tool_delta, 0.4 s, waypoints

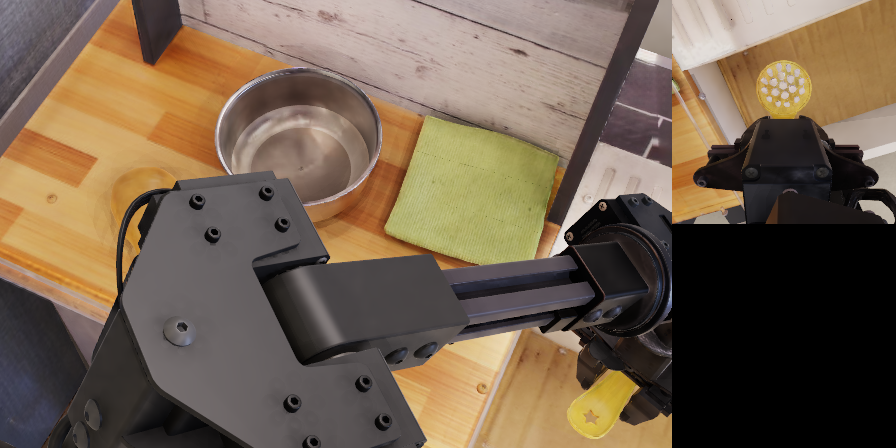R 176 576 204, 1 100 0, 70 -1 -71, 23. Camera 607, 0 88 48, 100 0 0

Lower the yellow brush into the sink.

R502504556500501500477
